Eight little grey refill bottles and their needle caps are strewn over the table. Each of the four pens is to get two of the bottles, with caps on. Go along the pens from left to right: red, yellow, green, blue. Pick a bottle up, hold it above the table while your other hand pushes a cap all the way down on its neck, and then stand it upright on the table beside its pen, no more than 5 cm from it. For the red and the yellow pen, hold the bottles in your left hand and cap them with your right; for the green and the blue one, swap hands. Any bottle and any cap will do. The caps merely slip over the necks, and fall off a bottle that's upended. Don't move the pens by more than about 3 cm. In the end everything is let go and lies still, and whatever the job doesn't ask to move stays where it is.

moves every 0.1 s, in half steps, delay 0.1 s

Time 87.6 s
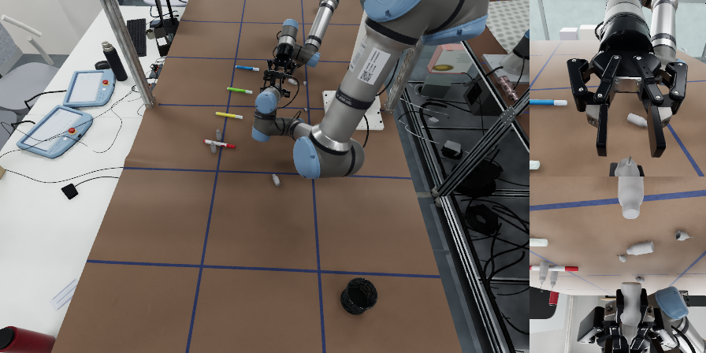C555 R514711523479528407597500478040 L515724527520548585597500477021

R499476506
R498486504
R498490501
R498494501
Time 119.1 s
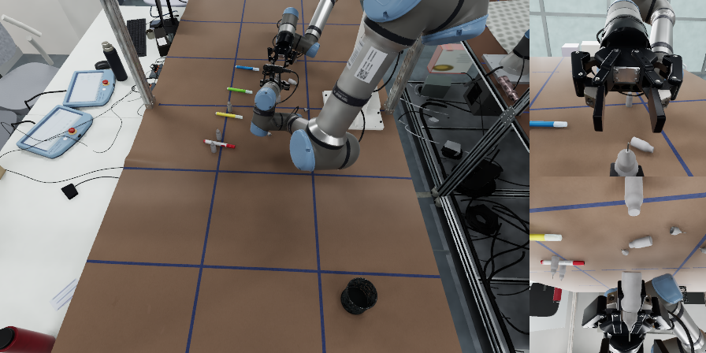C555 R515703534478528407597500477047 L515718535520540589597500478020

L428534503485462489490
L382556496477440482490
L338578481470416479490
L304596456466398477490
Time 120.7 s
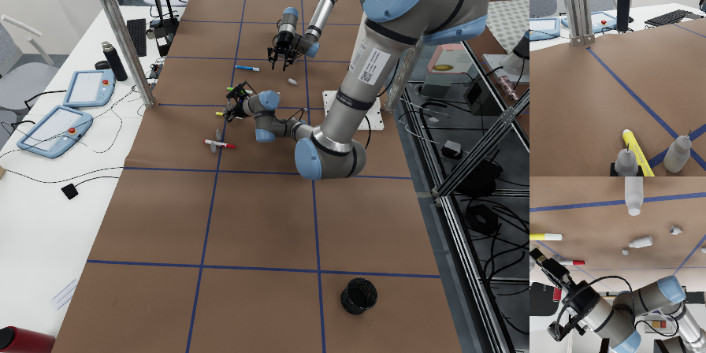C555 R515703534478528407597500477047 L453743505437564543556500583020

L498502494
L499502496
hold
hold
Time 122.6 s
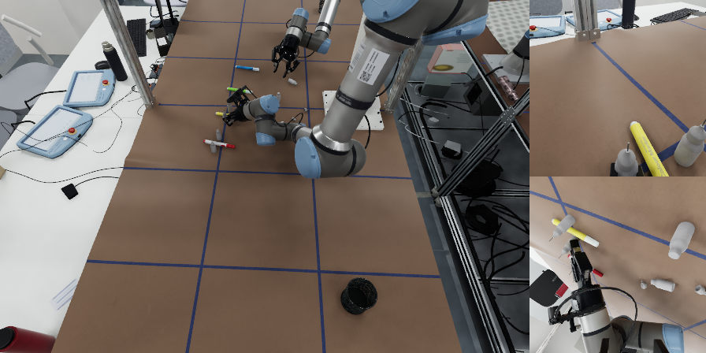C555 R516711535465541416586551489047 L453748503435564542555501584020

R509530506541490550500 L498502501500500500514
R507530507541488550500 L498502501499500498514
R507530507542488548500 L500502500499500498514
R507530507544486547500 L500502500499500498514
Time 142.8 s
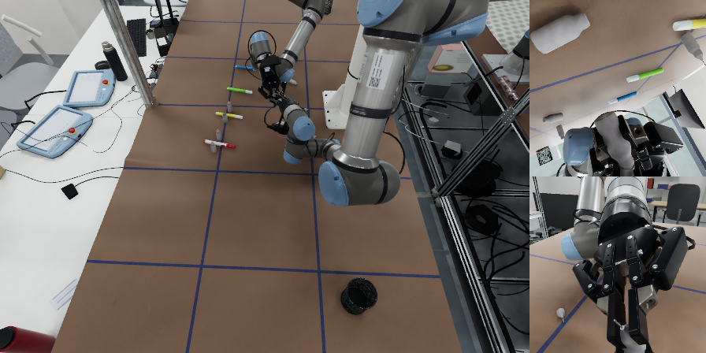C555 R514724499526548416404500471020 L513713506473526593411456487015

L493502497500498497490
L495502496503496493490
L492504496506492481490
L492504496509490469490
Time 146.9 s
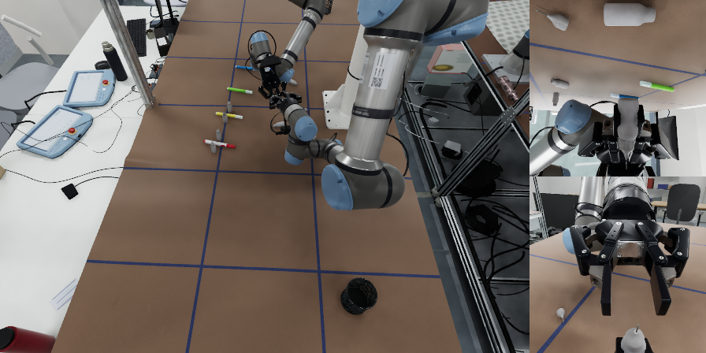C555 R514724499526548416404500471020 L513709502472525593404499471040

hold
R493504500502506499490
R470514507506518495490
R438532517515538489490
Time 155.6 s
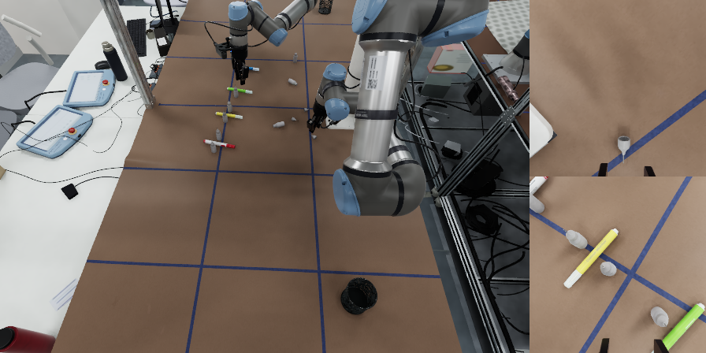C555 R471724540498599485453512588047 L554739477491599510431501428040

R499490498504502492500 L508504497493496497500
R500492500504502492500 L506502498
R498494501504502495500 L504502499
R498496501
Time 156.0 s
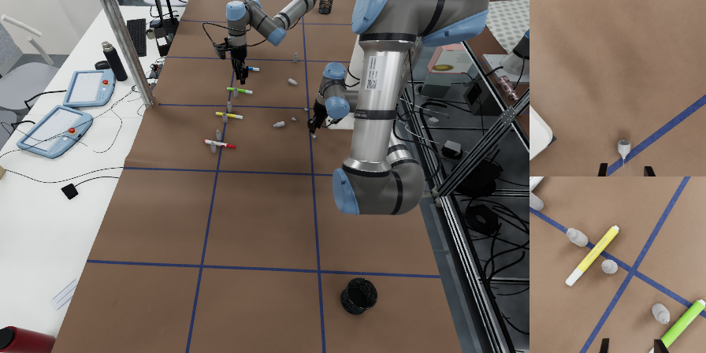C555 R472723539501599487455512588047 L554739477492599507432500427040

R498496501
R497496502
R497496502
hold
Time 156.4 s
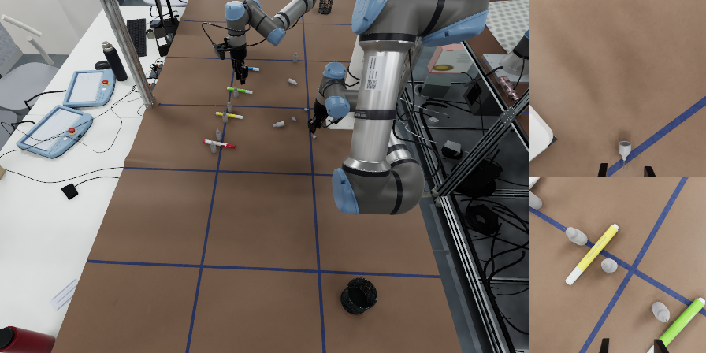C555 R472723539502599488455511589047 L555739477492599507432500427040

hold
hold
R503506490500500497500
R514524468503500490500
R530546436509502481500
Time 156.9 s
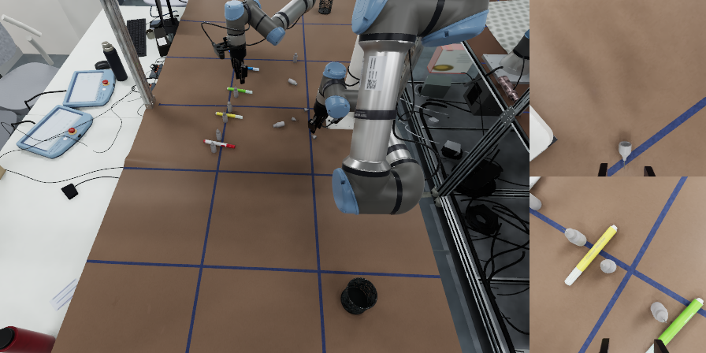C555 R471723539502599488455511589047 L555740477492599507432500427040

R555570399516504471500
R584586363524506461500
R614590337529510455500
R641582322533510449500
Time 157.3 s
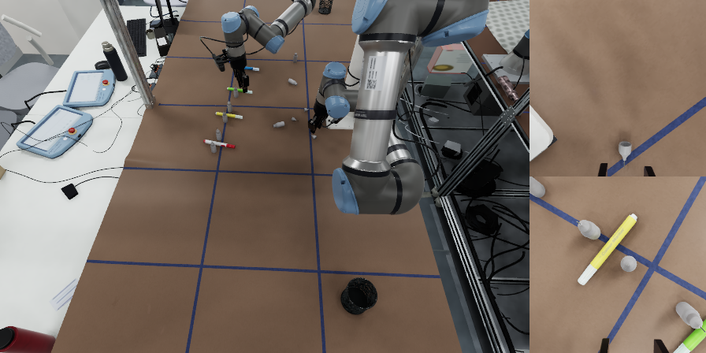C555 R476730529512599494458511590047 L555740477492599507432500427040

R664566320536512447500
R675546329537510449500
R674526348535510453500
R658510374531508461500
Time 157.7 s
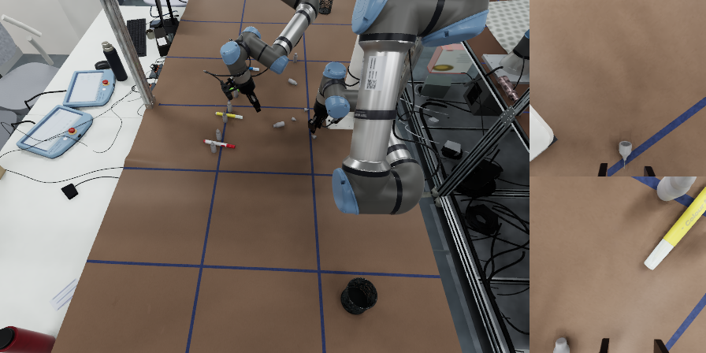C555 R493739508533594507464506593047 L555739477492599507432500427040

R625500407523506471500
R586498441516504481500
R553498464509502489500
R530500481504502495500
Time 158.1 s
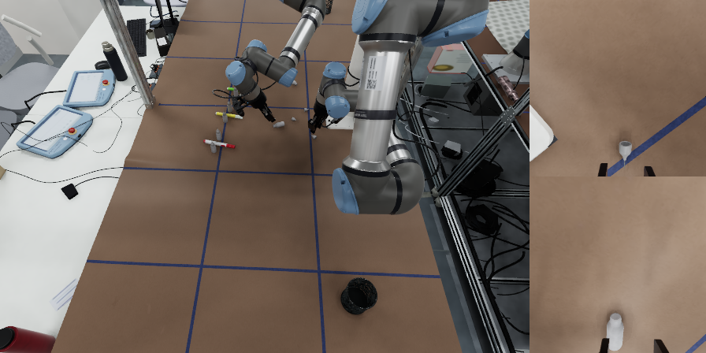C555 R508739496546588515467501594047 L555739477492599507432500427040

R517500490
R511502495
R508502497
R506502498
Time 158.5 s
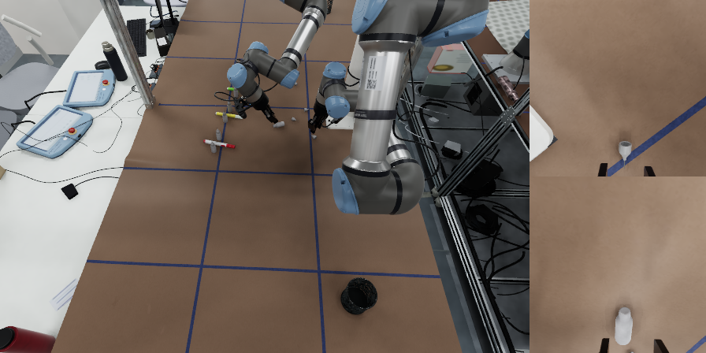C555 R511739494547587516468500595047 L555739477492599507432500427040

R504502499
hold
hold
hold
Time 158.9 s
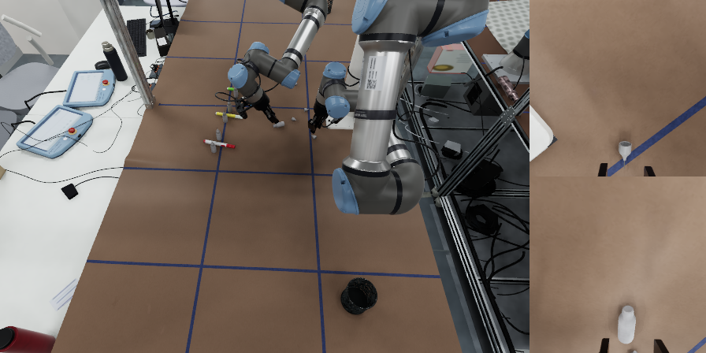C555 R512739494547587516468500595047 L555740477492599507432500427040

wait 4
R503506500 L500508500
R507514500 L500518500
R511522502 L497526500
R517528503 L498532501
R518532504 L497534502
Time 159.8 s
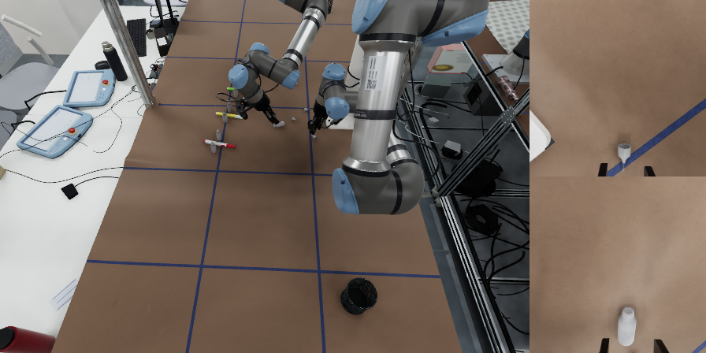C555 R512740494547587516468500595047 L555741476492599507432500427040

R518534504 L498534504
R518534504 L498534504
R520534503 L498534504
R518532504 L496534505
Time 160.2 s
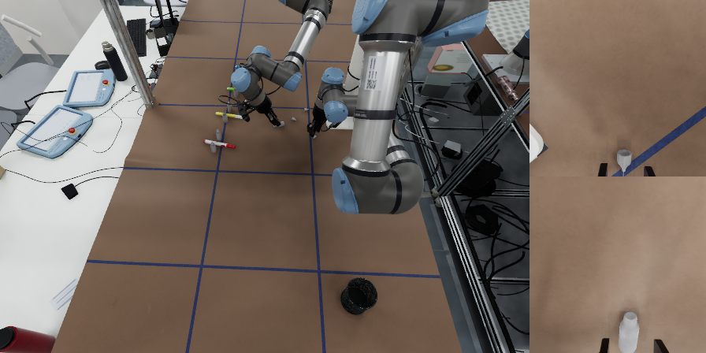C555 R514744494547587516468500595047 L554745476492599507432500427040

R518530504 L496532505
R515526504 L496528505
R514522505 L498524504
R511518505 L498518504
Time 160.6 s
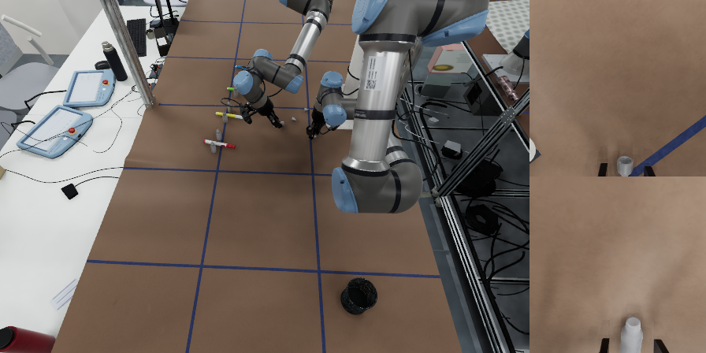C555 R516748494547587516468500595047 L554749477492599507432500427040

R508514504 L498512504
R507510503502502499460 L498508504500500500460
R504508502502502499460 L500504503500500500460
R503504500502502499460 L500502503500500500460
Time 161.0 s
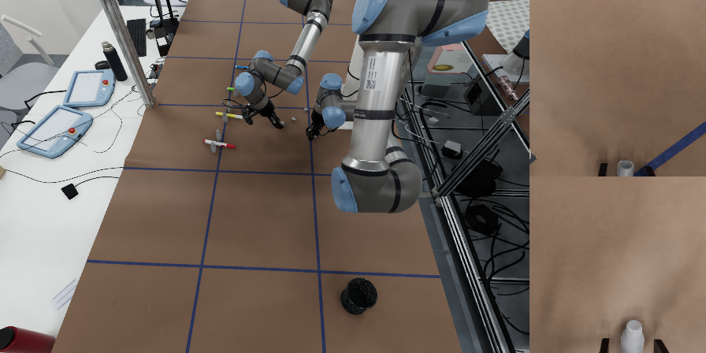C555 R517749495547587516468500595047 L554751477492599507432500427040

hold
R503500498500500500460 L500500503500500500473
R502498496500500500475 L498500501500500500485
R502498496500500500480 L498500501500500500485
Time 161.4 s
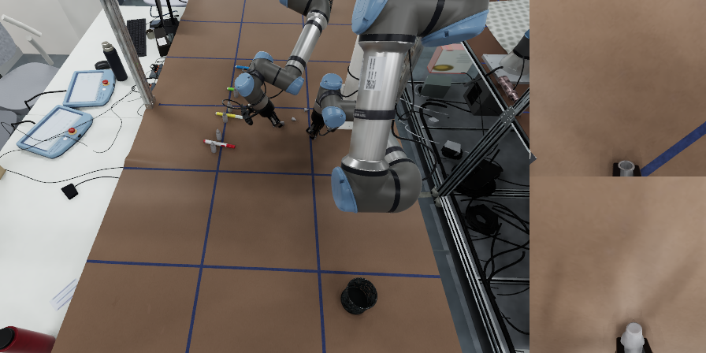C555 R517750495548586516469500595019 L554751477492599506432500427015

R500498497500500500480 L498500501500500500485
R499494498500500500480 L500496500
R500492500 L500492500
R500484500 L500484500
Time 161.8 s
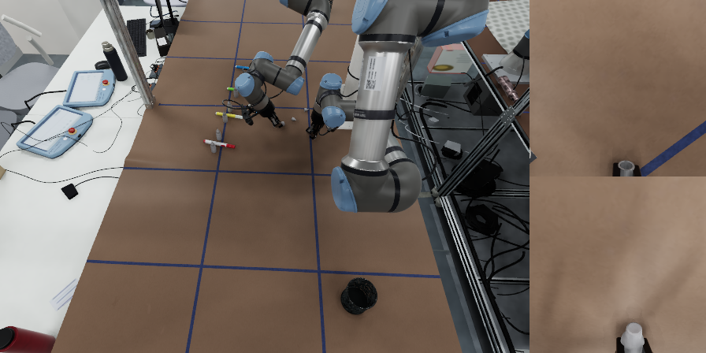C555 R517750495548586516469500595019 L554751477492599506432499427015

R500476500 L500474500
R500470503 L500468500
R497468507 L500464497
R496466508 L500462497
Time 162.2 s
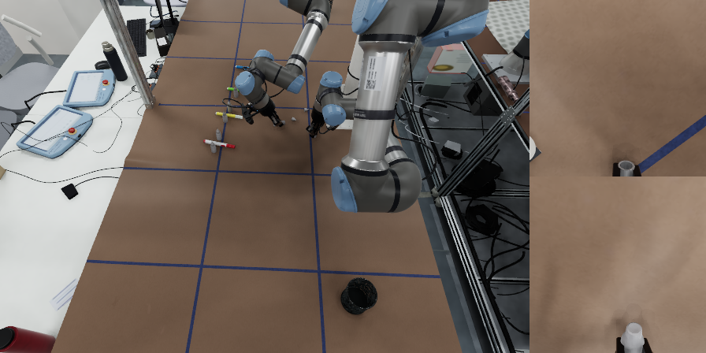C555 R518747494548586516468500595019 L554749477492599506432499427015

R495466506 L500462497
R495466506 L500462497
R495464506 L502462499
R495474506 L502470499
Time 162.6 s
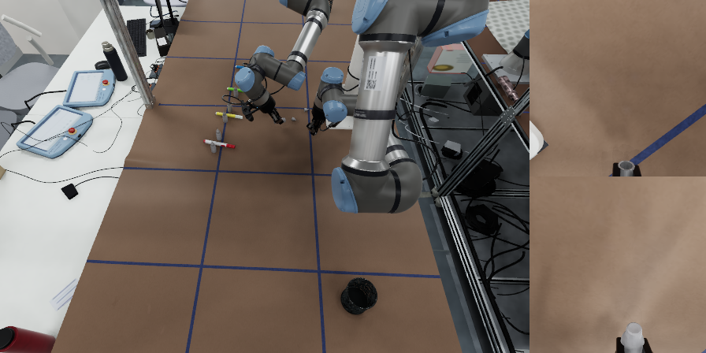C555 R518742494548586516468500595019 L554745477492599506432499427015

R496482508 L502480499
R496490508 L499488498
R496496508 L499494498
R495500506 L499496498
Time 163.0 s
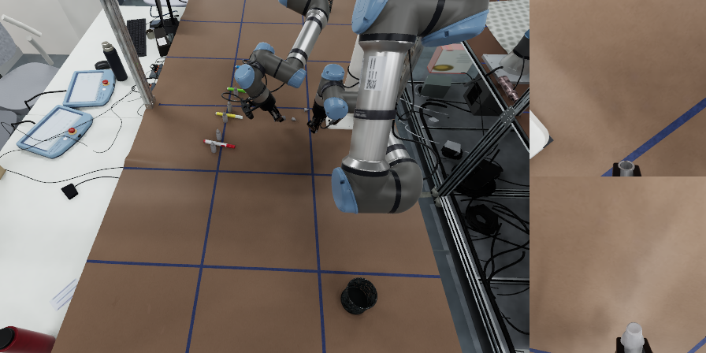C555 R518740494548586516468500595019 L554742477492599506432499427015

R495500506
R495502506
R496502505
hold
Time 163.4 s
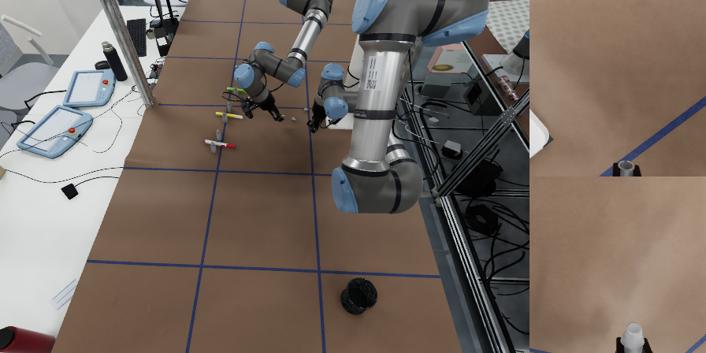C555 R517740495548586516469500595019 L554741477492599506432500427015

hold
hold
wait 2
R502492499484492499490 L495494506507504503490
R500486500470484497490 L490488510514506505490
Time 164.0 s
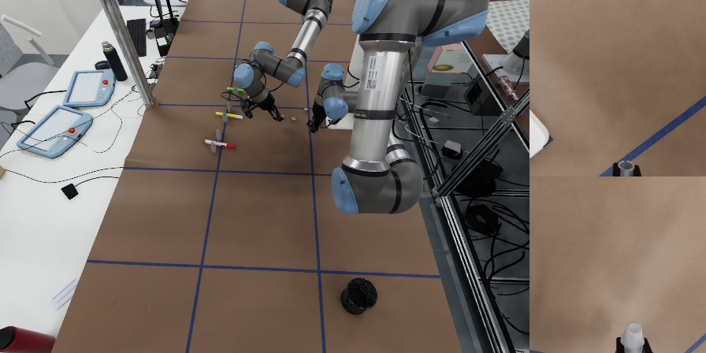C555 R517740495548586516469500595019 L554741477492599507432500427015

R498480501457478494490 L483480514519510506490
R498476504449474495490 L478476518523512508490
R496474505443470496490 L477474519524514510490
R496472505442470498490 L475472520524514510490
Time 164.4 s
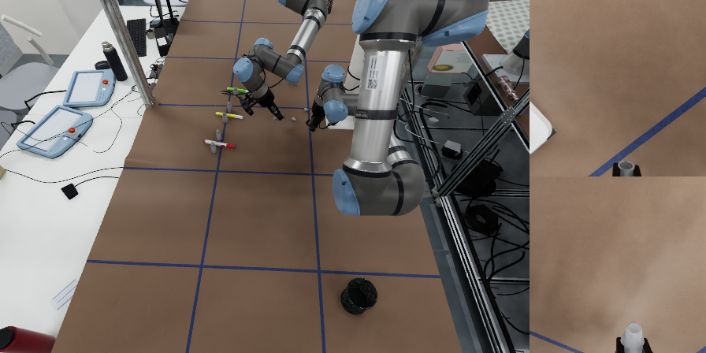C555 R517738495549587506461515591019 L552740478491599514429503429015

R496472505440468499490 L475472520524514510490
R497472507440468502490 L475472520524514510490
R497470507439470504490 L475472520525514511490
R497470507440470506490 L475472520525512511490
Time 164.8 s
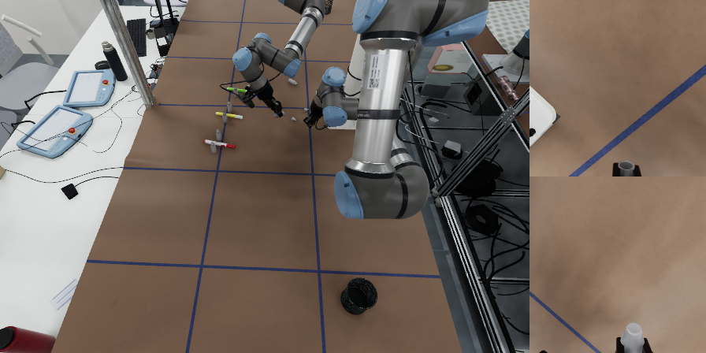C555 R517735496549587491450537579019 L549736481488596524425507434015

R497470507440470509490 L474474519525512511490
R497470507440470509490 L476474518525512511490
R497470507439470512490 L476474518524512512490
R497470507439472514490 L476474518524514512490
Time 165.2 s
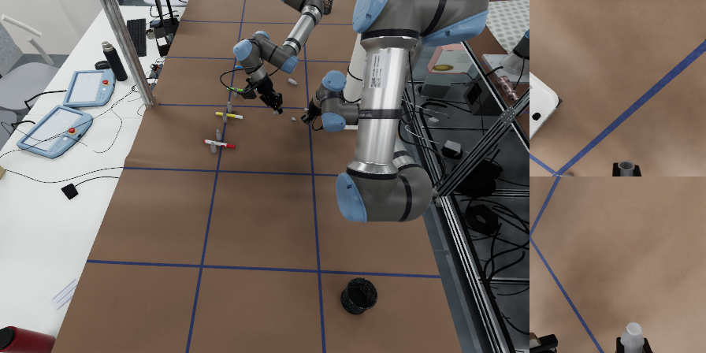C555 R516732496549584475440553560019 L546733484485592535421510439015

R497470507440472516490 L474474519524514512490
R497470507440472519490 L474474519524512512490
R497470507441474520490 L474474519524512512490
R497470507440474523490 L474472519525512514490
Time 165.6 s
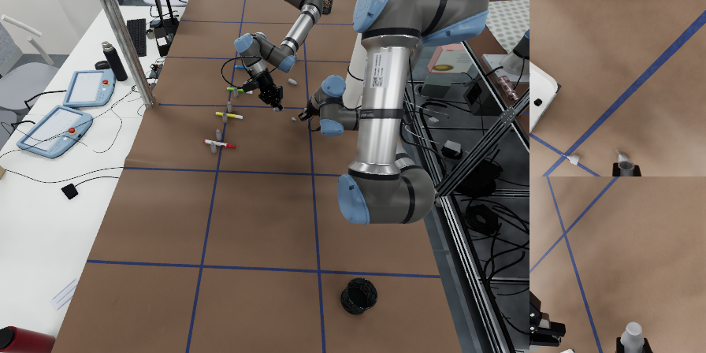C555 R516728497547578460431561538019 L543729486483587545417512445015

R496472508441476525490 L476472518523512515490
R496472508443478526490 L476472518523512515490
R496472508442478529490 L476474518523512515490
R496472508443480531490 L476474518523512515490
